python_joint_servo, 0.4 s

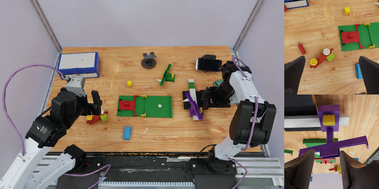R joints -9 90 70 -70 -9 86, 272 -281 122, 0 16 -99, -100 7 1, 43. L joints -31 34 51 -45 -17 -14, 206 233 257, 87 -18 -46, -16 -98 7, 90. Camera -196 -4 958, 52 2 -85, 1 -100 -2
right.servo_j([-0.150, 1.576, 1.217, -1.228, -0.165, 1.493])
right.gripper.move(0.043)
left.servo_j([-0.536, 0.596, 0.882, -0.780, -0.298, -0.237])
left.gripper.move(0.090)

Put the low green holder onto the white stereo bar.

right.servo_j([-0.149, 1.570, 1.222, -1.245, -0.162, 1.494])
right.gripper.move(0.044)
